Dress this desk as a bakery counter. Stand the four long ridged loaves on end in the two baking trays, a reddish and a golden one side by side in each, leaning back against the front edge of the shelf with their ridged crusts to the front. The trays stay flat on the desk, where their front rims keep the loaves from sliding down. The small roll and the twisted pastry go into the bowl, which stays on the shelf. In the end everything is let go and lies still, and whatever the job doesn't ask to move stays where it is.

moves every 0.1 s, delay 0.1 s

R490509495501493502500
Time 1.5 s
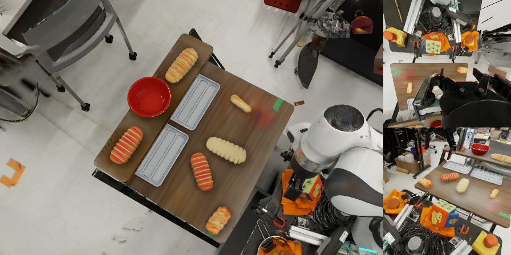C572 R571728280498597476456478413088e668618240

R479518489501487505500
R470526484502481507500
R465532481502478507500
R463534481502477507500
R462534482502477507500
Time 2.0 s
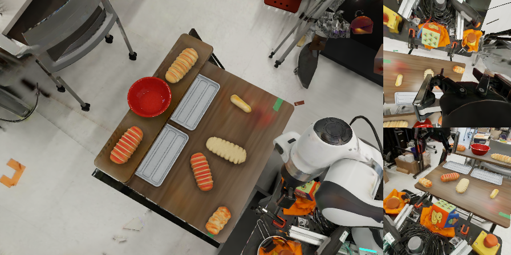C572 R562735275496598479477479405088e662617244

R462534483501477508500
R462534484501477508500
R462534485501477508500
R461535486502477508500
R461536486502476508500
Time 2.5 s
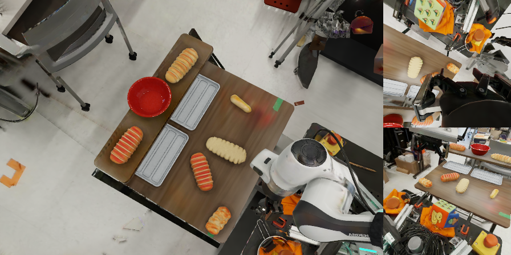C572 R551748268492598480506481402088e649617248

R462538486502476508500
R463539487502476508500
R463541488502477508500
R463542488502477508500
R464542488502477508500
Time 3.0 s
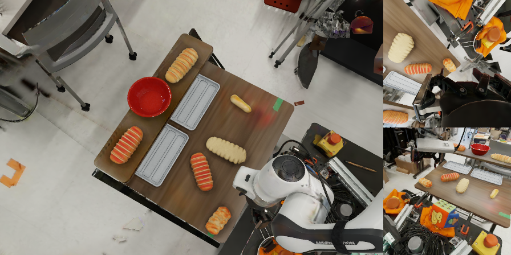C572 R541761263488597480536486408088e632620251

R464543488502477509500
R464543489502477509500
R465541490502478508500
R468537492502480507500
R471531495501484507500
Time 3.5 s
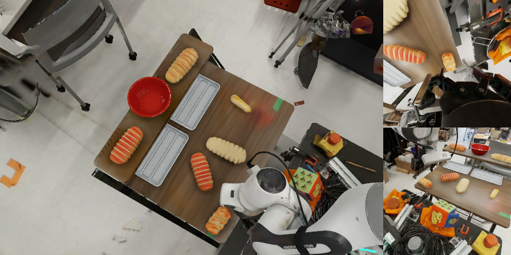C572 R532776257485597479562493422088e616626253

R477521499501489505500
R480517500500491505500
R481513500500492505500
R482512499500493505500
R484511499500494504500
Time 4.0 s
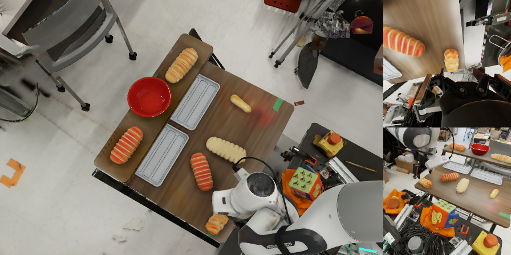C572 R527782256484596478572496430088e608631255

R485511499500494504500
R485510500500495504500
R486510500500495504500
R486510500500495503500
R487507501500497503500
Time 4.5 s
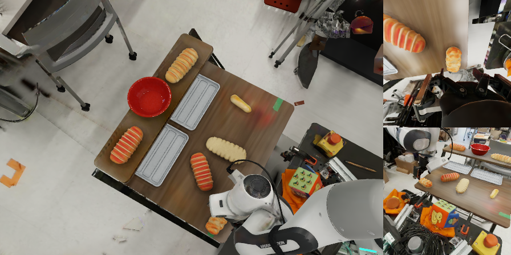C572 R525786255483596478576498435088e605634256

R489505501500498503500
R490503502
R491501502
R492500503
R492500503
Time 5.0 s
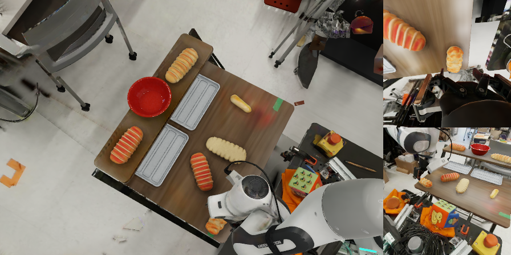C572 R524787254483596478577499436088e604635257

R493501502
R495501501
R497501500
hold
hold
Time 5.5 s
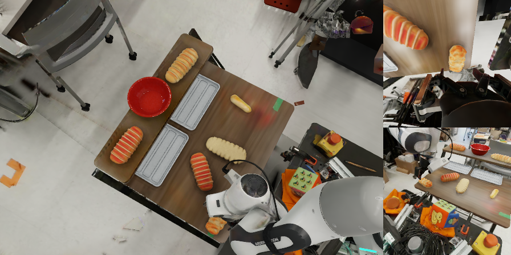C572 R522787255481596477577500436088e603636258

hold
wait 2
R502512500
R502524499
R502531499
R501534499
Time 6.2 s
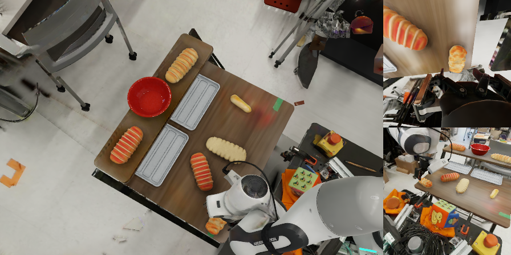C572 R523791255481596477577500436088e601638259

R499529499
R498523500
R497516500
R497511500
R497506500
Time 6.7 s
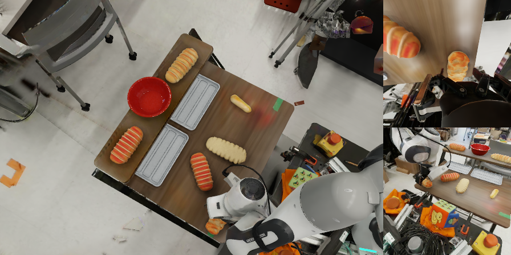C572 R523799254482596477577500436088e596644262

R498504500
R498502500
hold
R499501500500499500489
R499501500500499500489
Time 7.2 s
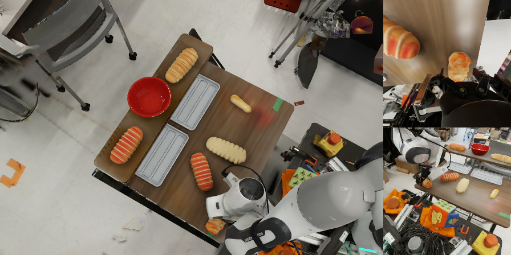C572 R523800254481596477577500436086e595645263

R500501500500500500460
R500501499500500500460
R500500500500500500460
R500500500500500500460
R500500500500500500460
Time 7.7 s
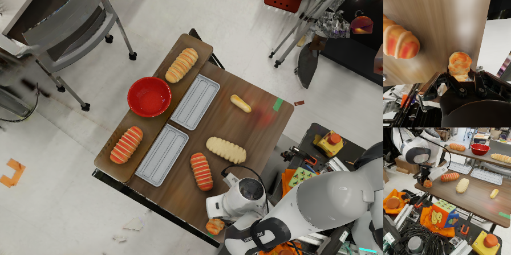C572 R523800254481596477577500437050e595645263

R500500500500500500460
R499478501500502500460
R499456502500505500460
R492443516500510501490
R488435528499515501490
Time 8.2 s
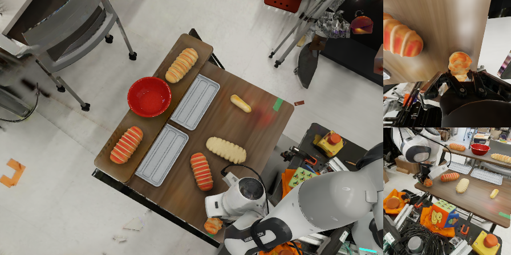C572 R519795256478595478575502433050e597642262

R490443534499516500490
R492454536499516499490
R493465534499515499490
R490471532499515499490
R487473531498515499490
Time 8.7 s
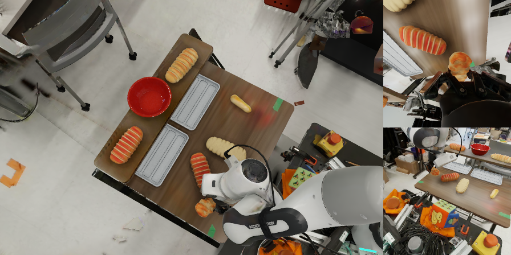C572 R513779272471594484559505420050e604635261

R485473530498515499490
R483472531498515499490
R482472531498515500490
R482472530497514500490
R483472531497514500490
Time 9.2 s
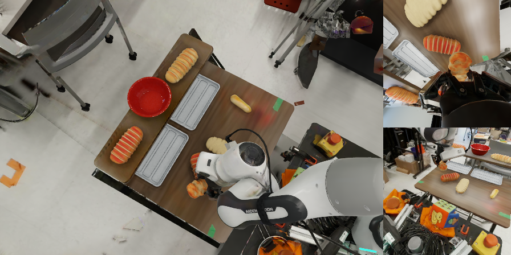C572 R505771286466593489543505410050e605635262

R482472532497515500490
R482473532498515499490
R481474532498515499490
R480476532498515499490
R479479532498515500490
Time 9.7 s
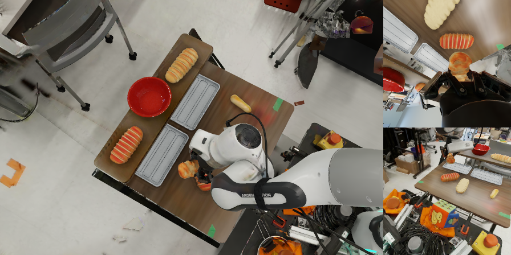C572 R498762300461592495525505403050e605635263

R478482534498515500490
R477485535498515499490
R477487536498515499490
R475488537498515499490
R474488538498516500490
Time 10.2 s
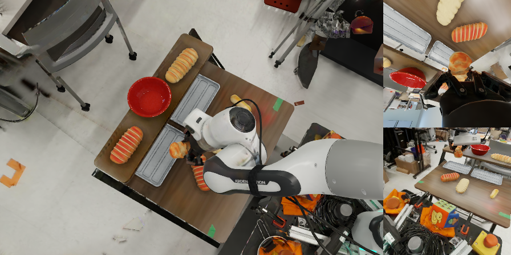C572 R490756315458591502506505400050e603638264

R474489538498516500490
R473490538498515499490
R473490539498515499490
R473490539499515499490
R472490540499516499490
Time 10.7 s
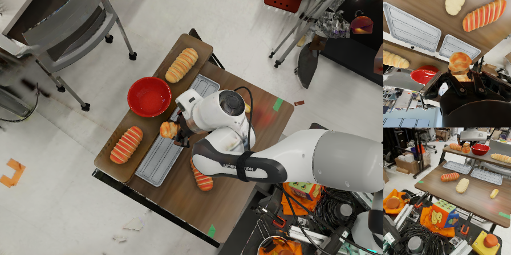C572 R482752330456590508487503401050e597644267

R471490540499516499490
R471490539499515500490
R471490540499515500490
R471489541499516500490
R471489541499516499490
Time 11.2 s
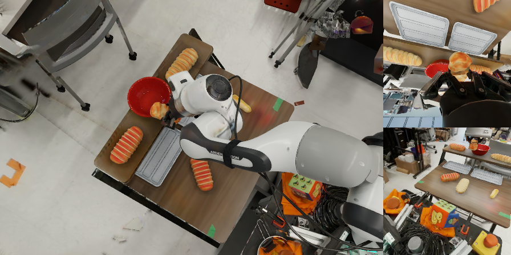C572 R474748345456589515468501405050e591653270

R470489542500516499490
R470489542500515499490
R466498539500513500490
R464507535500512499490
R471508525501508499490
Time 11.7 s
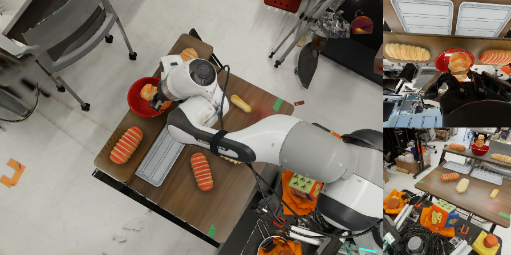C572 R465746359458588521453498412050e585666275

R479510515502505499490
R486508507502503498490
R491509502501502498490
R495509501501502498490
R498511502501502498490
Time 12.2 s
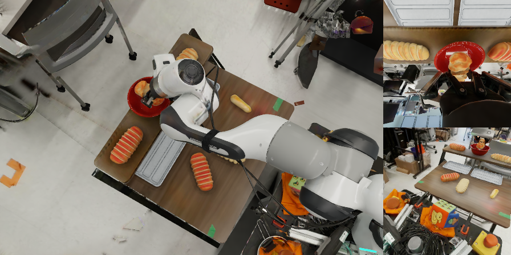C572 R460753363458588522450498413050e582679279

R498511502501502498490
R497508502
R496503502
R496500502
R496499502
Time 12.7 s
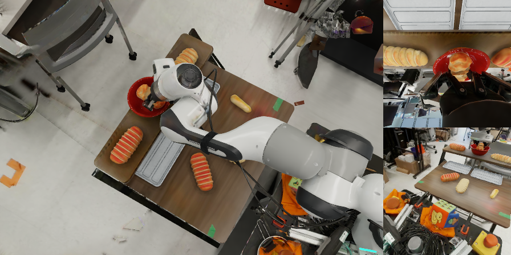C572 R461760362460589522450499413050e582682280

R496500502
R496499502
R495500502
R495500502
R495498502
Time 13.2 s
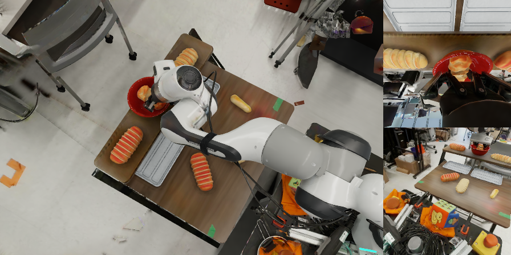C572 R461762363460589522450499413050e582684280

R495496502
R495494501
R495493501
R495493501
R495493501
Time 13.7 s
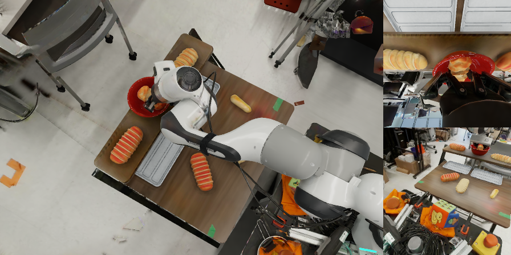C572 R461763363460589523450499413050e582685280

R496494501
R498496500
hold
hold
hold
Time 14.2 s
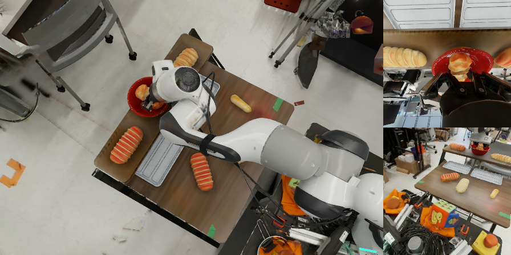C572 R459761363459588524449500414050e581685280

hold
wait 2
R501500499500500499514
R501499499500500499511
R501499500500500500511
R501498500500500500505
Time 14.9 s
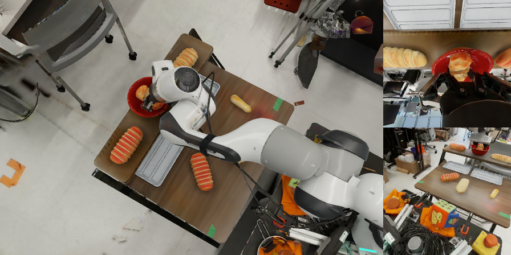C572 R459761363460588524449500414061e581685280

hold
R501498500
R507478498
R512458495
R526455495499501499500
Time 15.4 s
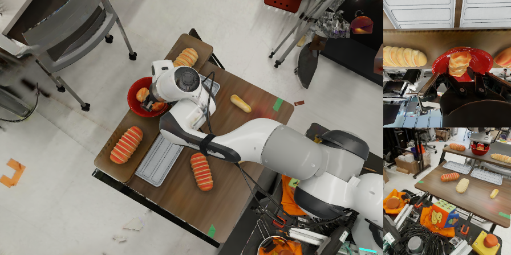C572 R459758364459588525449500414061e582682280

R541459494498502497500
R549472493497501496500
R557488493497501495500
R561501493498501496500
R561508493498502496500
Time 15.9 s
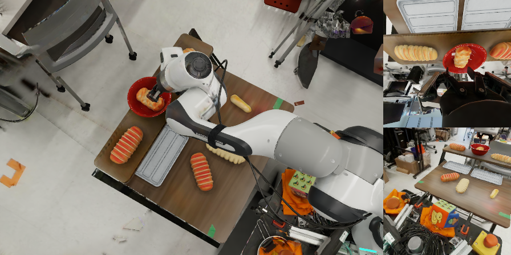C572 R471747366462589524446499416061e586667277

R560515492498502497500
R558518491498501497500
R556520491498501498500
R554521491498501499500
R553521492498502499500
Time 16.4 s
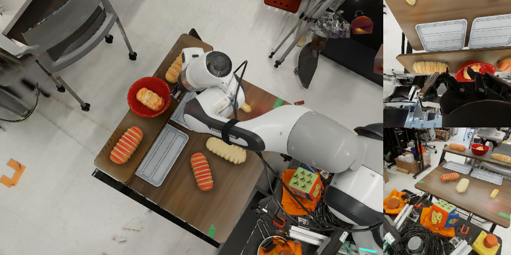C572 R489754368467592524442501418061e590658276

R552520493
R551520493498502500500
R551520493498501500500
R550520492498501500500
R549520492498501500500
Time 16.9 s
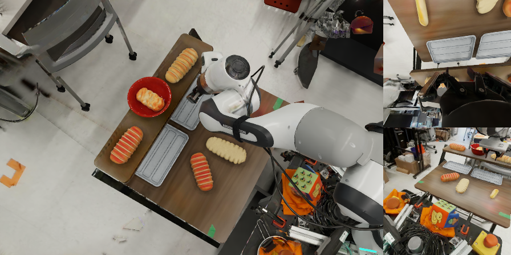C572 R505764370471593523439501421061e594653277

R549520492498502500500
R548519492
R548519492498501500500
R549519492498501500500
R548518493498502500500
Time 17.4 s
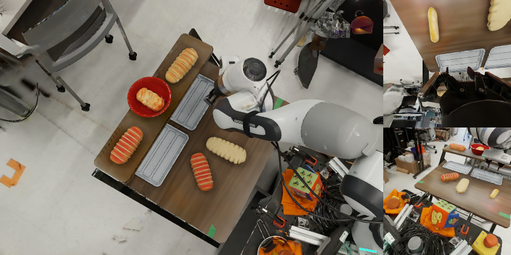C572 R521773372475594521436501423061e597651280

R548518493499502500500
R548518493499502500500
R545517492
R535511491500501500500
R530508491
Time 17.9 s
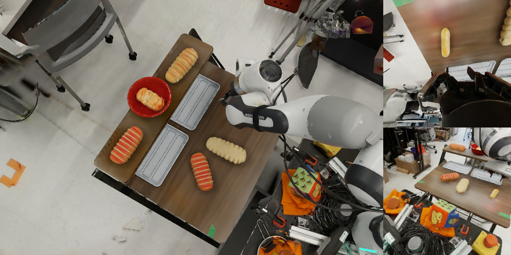C572 R536782373478595520434500425061e600651284

R526505490500500500500
R524505490
R523504491
R521503491500500501500
R519502491
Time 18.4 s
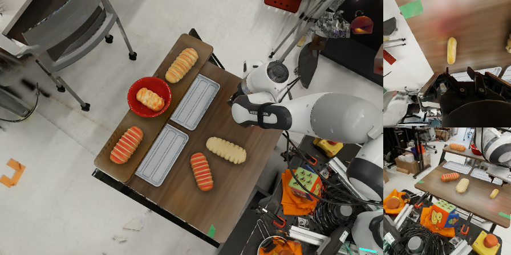C572 R542786374479596519433500426061e601651286

R518501491
R516500491
R516500491501500500500
R516500490
R513499490
